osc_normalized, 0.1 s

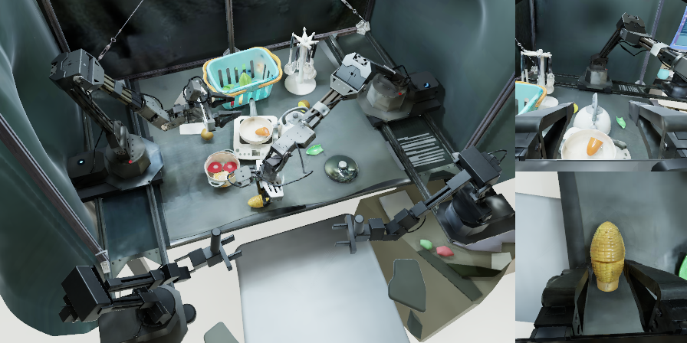R -261 89 22, -11 28 -95, 99 -2 -12, 33. L -15 105 212, 1 -100 -1, -99 -1 14, 68. Camera -905 315 1212, 53 -17 -83, -30 -95 0

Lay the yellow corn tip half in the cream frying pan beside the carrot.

[0.011, -0.013, 0.053, 0.005, -0.009, 0.004, 0.99, -0.078, -0.014, -0.036, 0.018, -0.005, -0.008, -1.00]
